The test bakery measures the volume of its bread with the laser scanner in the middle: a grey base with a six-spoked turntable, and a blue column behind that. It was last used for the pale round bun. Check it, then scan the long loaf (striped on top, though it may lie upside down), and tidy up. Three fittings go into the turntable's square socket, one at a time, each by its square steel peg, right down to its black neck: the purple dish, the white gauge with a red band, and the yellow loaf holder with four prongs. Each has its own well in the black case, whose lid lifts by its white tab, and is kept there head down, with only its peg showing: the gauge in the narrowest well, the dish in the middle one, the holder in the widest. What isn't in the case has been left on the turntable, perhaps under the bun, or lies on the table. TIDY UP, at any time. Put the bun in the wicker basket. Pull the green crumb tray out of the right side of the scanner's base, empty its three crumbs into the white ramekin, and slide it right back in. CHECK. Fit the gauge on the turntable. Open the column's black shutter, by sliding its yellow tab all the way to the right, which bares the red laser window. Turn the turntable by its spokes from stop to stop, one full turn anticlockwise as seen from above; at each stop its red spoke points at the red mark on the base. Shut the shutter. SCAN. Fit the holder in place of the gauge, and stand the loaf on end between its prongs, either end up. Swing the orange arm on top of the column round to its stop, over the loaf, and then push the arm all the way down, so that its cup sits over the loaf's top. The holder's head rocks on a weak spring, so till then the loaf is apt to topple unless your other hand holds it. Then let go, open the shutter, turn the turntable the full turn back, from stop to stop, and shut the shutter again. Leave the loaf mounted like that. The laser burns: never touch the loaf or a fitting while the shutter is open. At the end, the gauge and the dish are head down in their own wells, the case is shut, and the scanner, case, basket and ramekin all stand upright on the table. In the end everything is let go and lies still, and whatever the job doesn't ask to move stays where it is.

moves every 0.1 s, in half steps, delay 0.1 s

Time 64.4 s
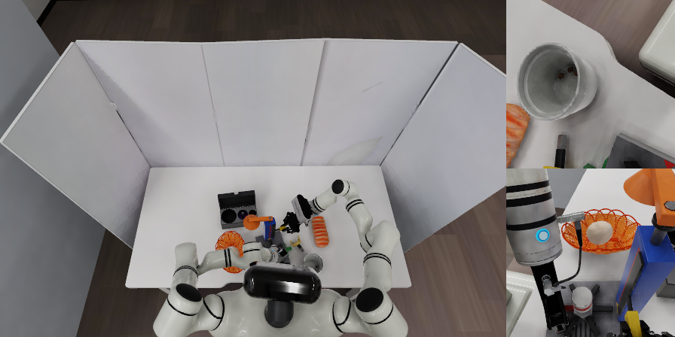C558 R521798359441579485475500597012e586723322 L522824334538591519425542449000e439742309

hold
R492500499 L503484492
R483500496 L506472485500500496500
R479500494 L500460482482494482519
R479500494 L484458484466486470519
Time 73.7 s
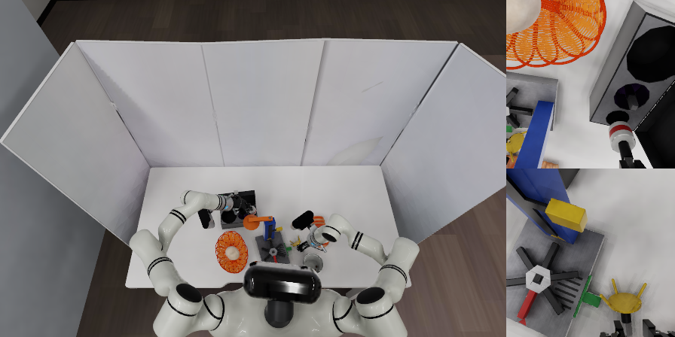C558 R543818347481597514580507560025e602728308 L487796382557578525459500591009e415723315

L504506500e508512497
hold
hold
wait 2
R498512502 L504500500498500504492
R496524502 L506500499497502506492
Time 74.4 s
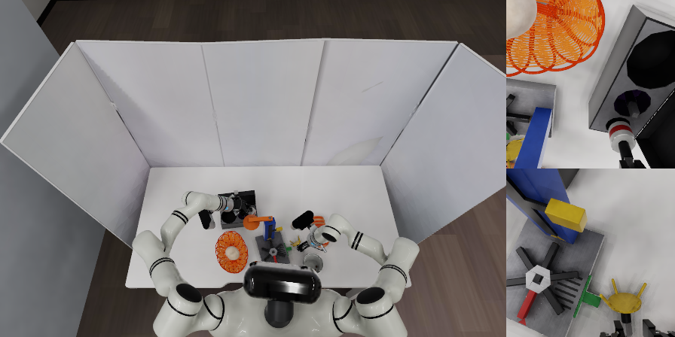C558 R543818347481597514580507560025e602728308 L488798382556579525459500591009e417724315

R492530503 L504502500
R491534505 L498508498
R493528505 L495514494
R494520501 L496514496
R498512502498508498500 L500514500497498506492
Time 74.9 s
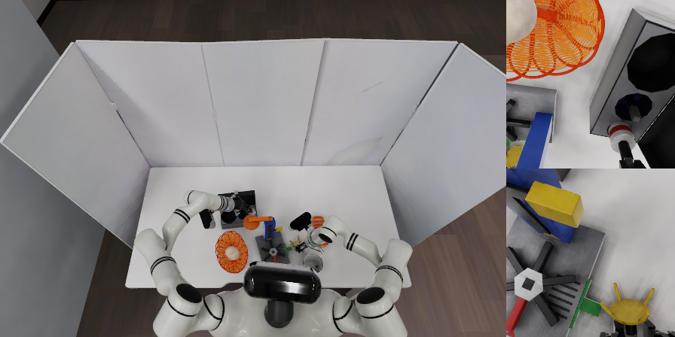C558 R542825348481597513580507559025e599731308 L488800382554581523460500592009e418724316

R502506504495516494500 L504512502494498515492
R505500507493518493500 L511508505492502519492
R505498507491520493500 L513508507492504521492
R505498507491522495500 L515512506494502519492
R501498506493520495500 L515514504494502517492
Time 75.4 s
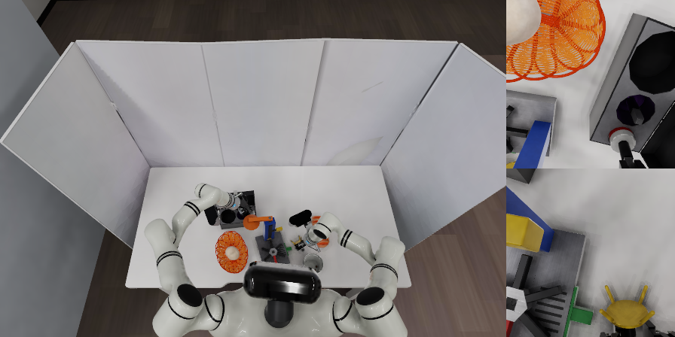C558 R543827349488599510589506544025e594732310 L489803383542589518459501591009e425721323

R500500504495514494494 L510528503497502510492
R498500502498506498494 L508538501
R500498502498502500492 L504538500
R500498500500500500494 L504532498
R500498502500500500490 L502516498
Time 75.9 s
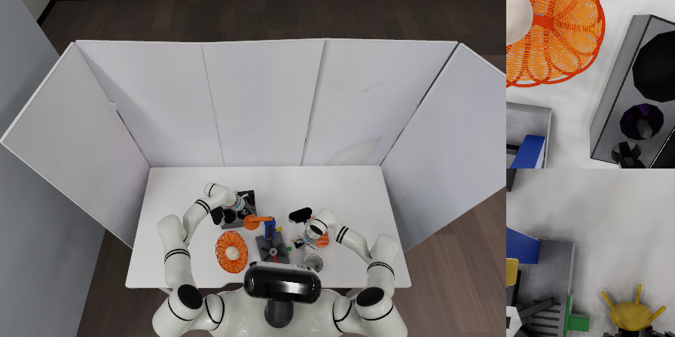C558 R543827350491599507593506536018e591732312 L490811384537591516460500592009e433722326

R500500502500498500493 L502506498
hold
hold
hold
R502500502502500498504 L502500500500500498514
L502500500500500498511
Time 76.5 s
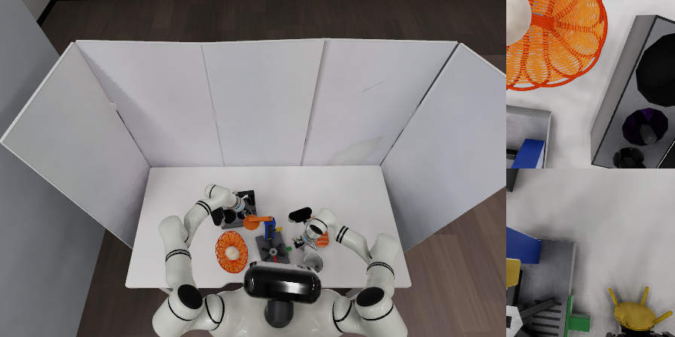C558 R543826350491599507593506536013e591732313 L490812383537591516460500592010e433722325

L502480500498500500508
L500460500
L479436512516508496531
L456426517529514493531
L422424523538516494520
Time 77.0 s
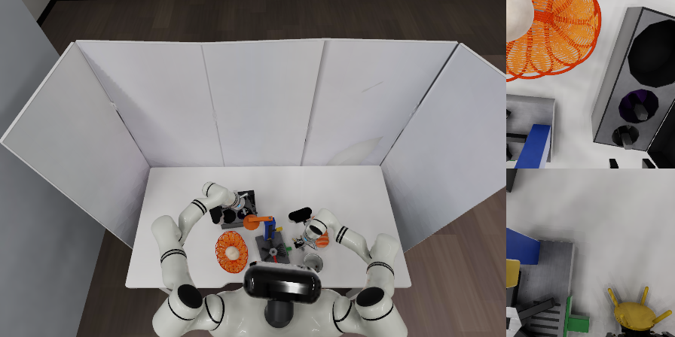C558 R543826350492599507593505536013e591732313 L490803383541589520465495594038e427720323

L414422526545522491505
L418454538550522496500e427522422
L425488547553520504500e459540428
L454518540543516507500
L474530535533510506500
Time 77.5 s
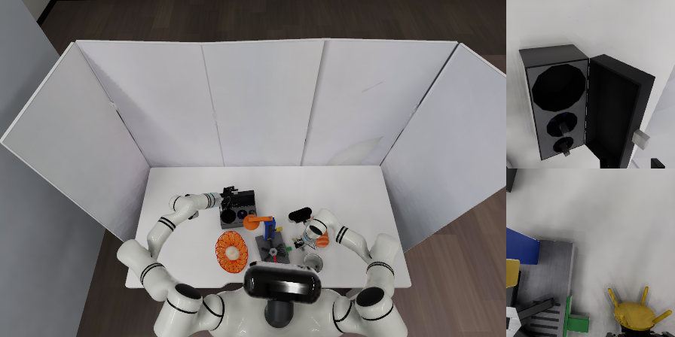C558 R544826350492599508593505536013e591732313 L473790393550573546487454588050e408723308

L492520519517506504500
L498506504
hold
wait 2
R500486500 L509510511
R500470500 L516524520
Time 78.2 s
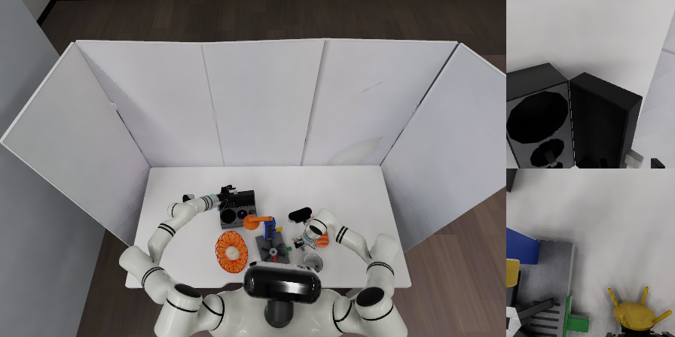C558 R544826350492599507593505536013e592732312 L471794397550569552491444582050e409728305

R486454504509494511500 L525530521
R478446503518488518500 L526530519
R468462500531484529500 L520516500
R454476499545478537500 L514502482502498498500
R452484487549480537500 L500492466504498502500
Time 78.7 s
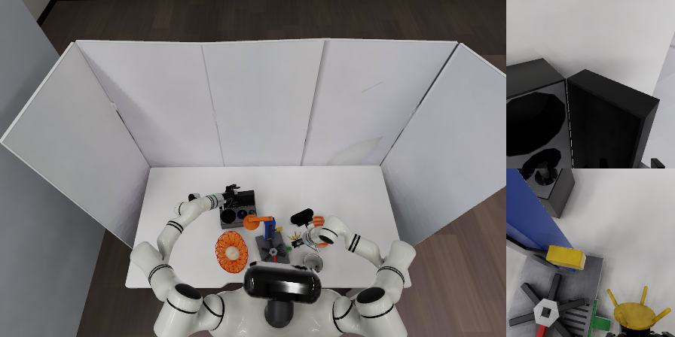C558 R537816350478595520588511546013e600731307 L475800401550569552491444582050e415730308

R450484488551484536500 L491486455506500503500
R448486484552488534500 L488484449508502503488
R445488480554494532500 L488486447508500503488
R443488476556496532500 L490496445508500503484
R443488476556498532500 L491502443508500503490
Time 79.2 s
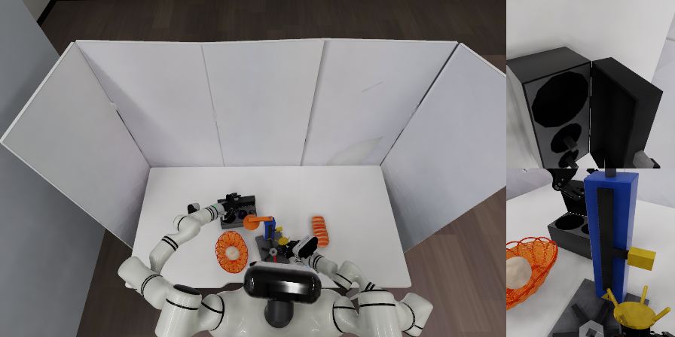C558 R521811347444560557574506567013e604743269 L476795388550565557491438578038e407733296

R447492478548498529500 L493514442508498501495
R450492484543498527500 L500520444508500501500
R471504495524500517500 L500532446506500501500
R488514499507502507500e462516504 L503534453508500501500
R499506506e482506502 L503540457508498501500
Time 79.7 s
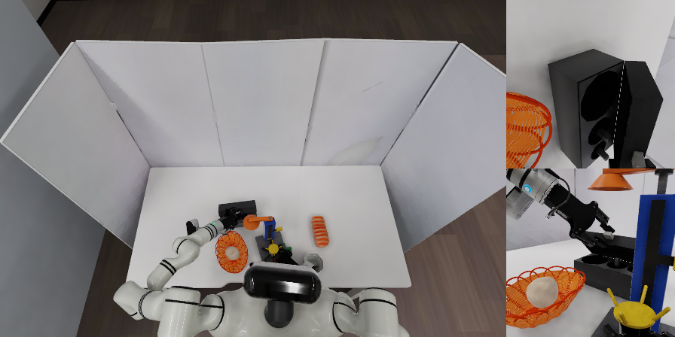C558 R511813342434528570572497569013e588751255 L475798376550561562492432573031e406737280

L504540461508498499500
L503536471506500499500
L500530482
L492504481
L481486472
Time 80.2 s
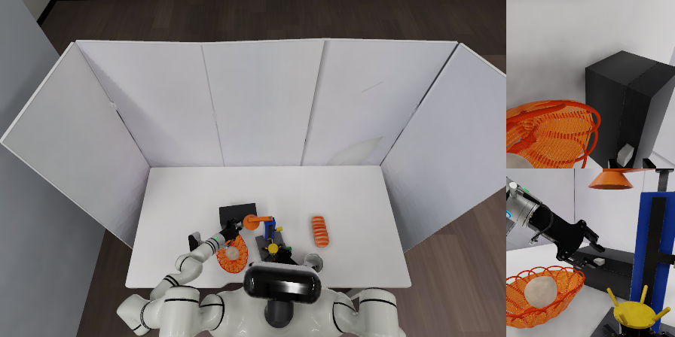C558 R510813343434526570572496569013e585752255 L476807367549558565493428569031e409741270

L477450489496492504469
L478426505491486507469e530520464
L500406516485488506482
L508410519479492506500
L531400527474502501500
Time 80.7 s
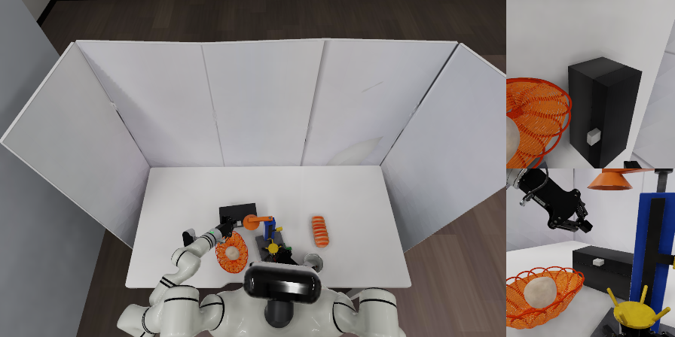C558 R511813343434526571572496569013e585752255 L472791367542565563488435575000e411741270

L547404521467508496500
L561412507465520492500
L572426494460526488500
Re509500509 L576442477458530487500
Re509498509 L582454464460534483500
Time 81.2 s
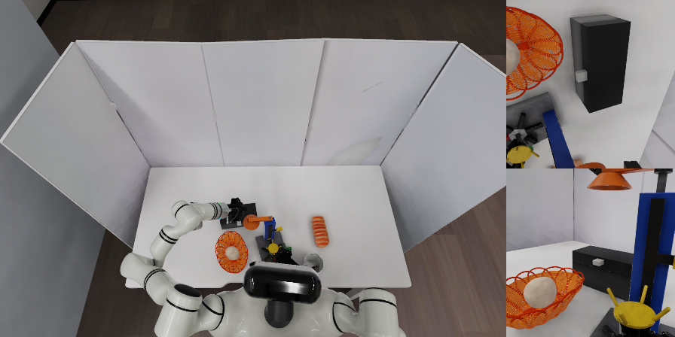C558 R511813343434526571573496569013e586752255 L486770369553578532495465593000e411730305

L561470469472524487500
L542480479483516492500
L521494488491508495500
L506498497
hold
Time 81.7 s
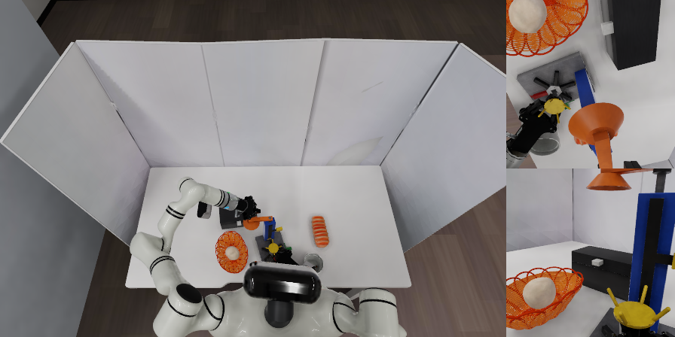C558 R511813343434526571573496569013e586751256 L498765363563577509508483598000e417723317

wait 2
R500502500500500502500
R500504500499500506500
R498504500499500508500
R496504500
R496508500
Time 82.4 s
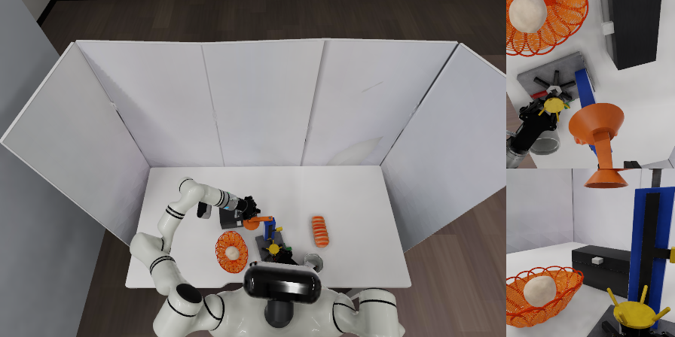C558 R511815342434525570573499569013e586752258 L498765363564577509508483598000e417723317

R498512502
R498508500
hold
hold
hold
